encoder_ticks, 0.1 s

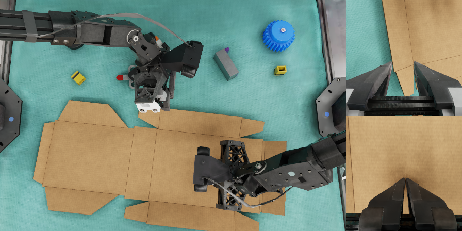R joints 27 14 36 -25 25 55, -139 -105 17, 4 34 -94, 99 -11 0, 0. L joints 16 18 15 -40 48 51, 28 6 91, -40 -36 -84, -91 24 33, 30. Camera -160 13 786, 22 -2 -98, -1 -100 2
2353,2207,2454,1761,2334,2671,0,2224,2254,2219,1594,2597,2628,30

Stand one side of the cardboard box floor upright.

2353,2207,2453,1763,2335,2670,0,2223,2259,2218,1591,2594,2631,30
